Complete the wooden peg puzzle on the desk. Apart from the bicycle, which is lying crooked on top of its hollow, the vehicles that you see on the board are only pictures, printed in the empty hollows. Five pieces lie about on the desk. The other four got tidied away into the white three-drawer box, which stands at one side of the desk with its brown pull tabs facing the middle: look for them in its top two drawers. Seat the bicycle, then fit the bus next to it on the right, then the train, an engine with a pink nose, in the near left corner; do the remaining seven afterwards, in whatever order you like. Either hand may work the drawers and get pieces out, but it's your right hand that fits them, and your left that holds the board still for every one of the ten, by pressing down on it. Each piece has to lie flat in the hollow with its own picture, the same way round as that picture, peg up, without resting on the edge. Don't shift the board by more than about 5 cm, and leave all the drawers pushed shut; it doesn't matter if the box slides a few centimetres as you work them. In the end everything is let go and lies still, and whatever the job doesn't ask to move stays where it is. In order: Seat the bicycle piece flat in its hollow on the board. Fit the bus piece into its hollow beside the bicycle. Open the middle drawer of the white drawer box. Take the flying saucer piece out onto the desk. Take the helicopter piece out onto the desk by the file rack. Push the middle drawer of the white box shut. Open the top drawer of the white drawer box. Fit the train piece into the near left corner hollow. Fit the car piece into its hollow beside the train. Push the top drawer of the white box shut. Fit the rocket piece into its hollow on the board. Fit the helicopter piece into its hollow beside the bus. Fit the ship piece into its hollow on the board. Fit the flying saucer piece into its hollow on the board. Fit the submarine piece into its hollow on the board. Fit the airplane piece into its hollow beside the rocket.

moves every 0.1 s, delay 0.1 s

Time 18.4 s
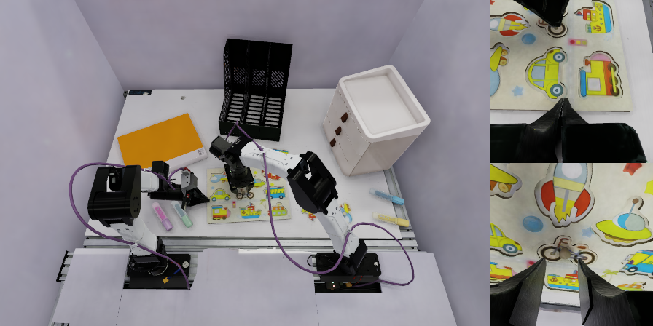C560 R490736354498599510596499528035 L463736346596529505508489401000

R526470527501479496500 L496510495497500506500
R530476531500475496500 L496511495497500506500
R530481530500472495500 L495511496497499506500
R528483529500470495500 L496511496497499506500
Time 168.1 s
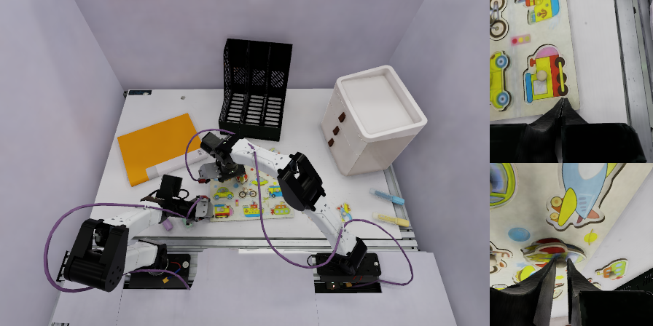C560 R489737371496599513469486594012 L468737330585553503495513401000

L492511498497497507500
L492511498497497507500
L491511498498497507500
L491511498498497507500
L491511498498497507500
R500500499 L491511498497497507500
L491511498497497507500
L491511498497497507500
L492511498498497507500
L492511498497497507500
L491511498497497507500
L491511498498497507500
L491511498498497507500
L492511498497497507500
L491511498497497507500
L491511498498497507500
L491511498498497507500
R501504499499500499490 L492511498497497507500
R501507498 L491511498497497507500
R502510498498500498490 L491511498497497507500
R502513498498500497490 L491511498498497507500
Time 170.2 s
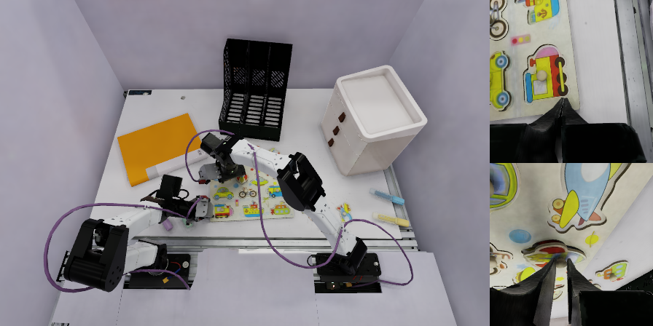C560 R489738370497599513468487594012 L468737330585553503495513401000

R502513498498500497490 L492511498497497507500
R502514498498500497490 L491511498497497507500
R503515498498500497490 L491511498498497507500
R502512499498500497490 L491511498497497507500
R502510499499500498490 L492511498497497507500
R502510499 L492511498498497507500
R502510499 L491511498497497507500
R502509500 L491511498498497507500
R501509500 L491511498498497507500
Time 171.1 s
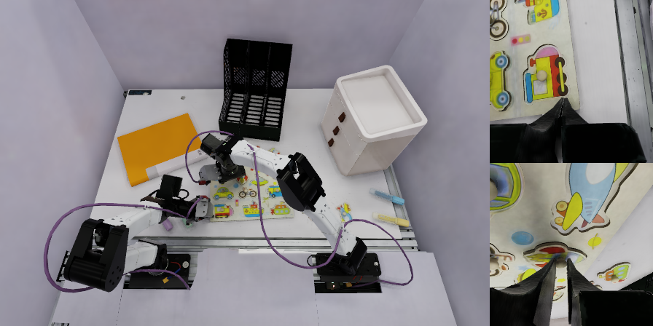C560 R489739370497599513468487594012 L468737330585553503495513401000

R502509500 L491511498497497507500
R501508500 L491511498497497507500
R502508500 L491511498498497507500
R502508500 L492511498497497507500
R502508500 L491511498497497507500
R502507500 L491511498497497507500
R501505500 L491511498498497507500
R501505500 L492511498497497507500
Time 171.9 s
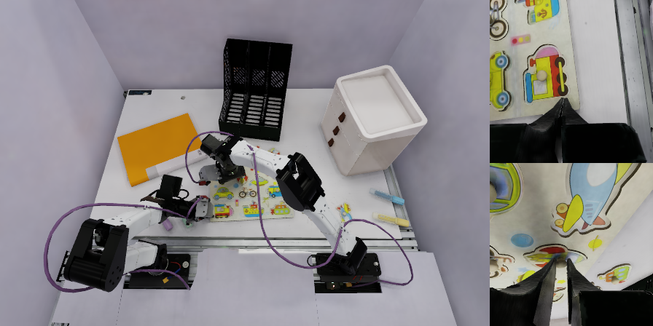C560 R489739370497599513467487594012 L468737330585553503495513401000

R501505500 L492511498497497507500
R501505500 L491511498497497507500
R501505500 L491511498498497507500
R501505500499500499524 L491511498498497507500
R501505500499500499524 L492511498497497507500
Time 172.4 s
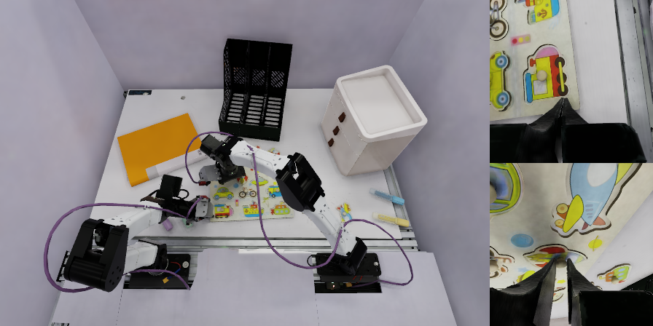C560 R489739370498599513467487594012 L468737330585553503495513401000

R501504500499500499522 L491511498497497507500
R503506495496501499500 L491511498497497507500
R504506494496501499500 L491511498498497507500
R504505494496501499500 L492511498497497507500
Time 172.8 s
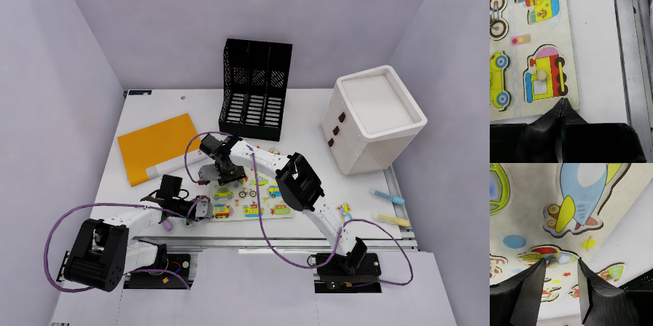C560 R488739371497599515467485593034 L468737330585553503495513401000

R504505494496501499500 L491511498497497507500
R504494494496501499500 L491511498497497507500
R504481494496501499500 L491511498498497507500
R504470494496501499500 L492511498498497507500
R504458494497501500500 L492511498497497507500
R514455504497497501500 L491511498497497507500
R526458513497493500500 L491511498498497507500
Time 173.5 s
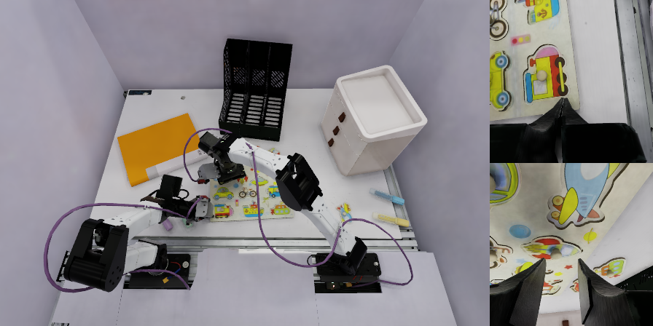C560 R488735371499599512466488593034 L468737330585553503495513401000

R533464516496491500500 L491511498498497507500
R540465525497489500496 L492511498497497507500
R541465528498487502500 L491511498497497507500
R538464526498486503500 L491511498497497507500
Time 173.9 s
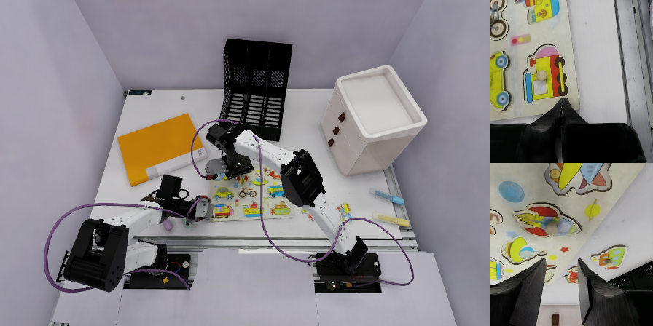C560 R495734374502600507460495591034 L468737330585553503495513401000

R538464524498484503500 L491511498498497507500
R538466523498483503500 L492511498497497507500
R537468521498483502500 L492511498497497507500
R535473520498484502500 L491511498497497507500
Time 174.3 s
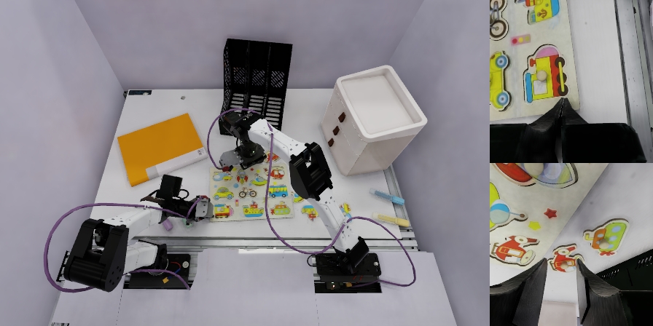C560 R506733384502600503449499586031 L468737330585553503495513401000

R531477516499486502500 L491511498498497507500
R526480513499488502500 L491511498498497507500
R520481509500490502500 L491511498497497507500
R512485504500493503500 L491511498497497507500
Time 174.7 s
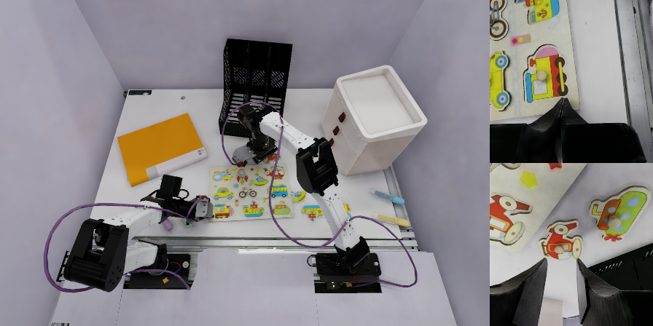C560 R517733391503600499437502578031 L468737330585553503495513401000

R508490500501496503500 L492511498497497507500
R504491498501498503500 L492511498497497507500
R502490500502499503500 L491511498497497507500
R500485504504500505500 L491511498498497507500
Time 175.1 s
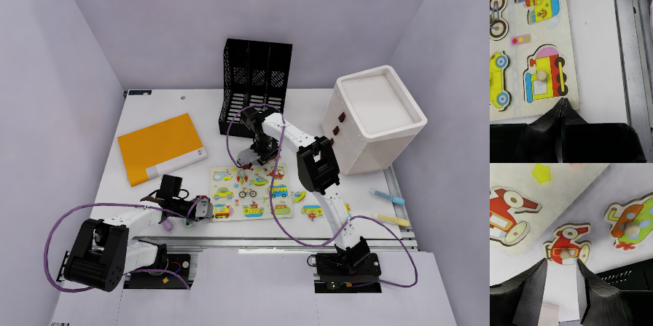C560 R520737390505600496434506575031 L468737330585553503495513401000

R501486504504501504500 L491511498498497507500
R502488502503501504500 L492511498497497507500
R502485502503501504500 L491511498497497507500
R501483502503501504500 L491511498497497507500
